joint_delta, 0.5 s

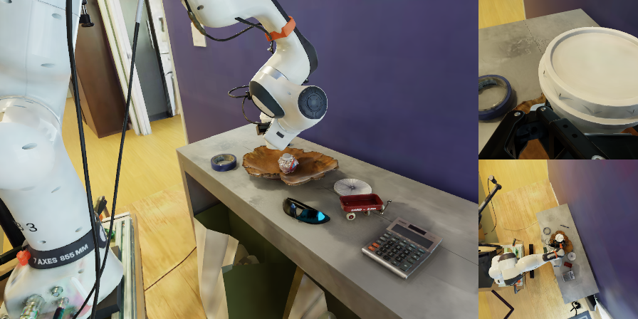R joints 10 25 2 -121 87 126 40, 569 285 147, 13 85 -51, 99 -14 1, 70. Camera 193 -520 501, 26 85 -45, 94 -34 -9

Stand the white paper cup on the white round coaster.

R452542463573444447540501
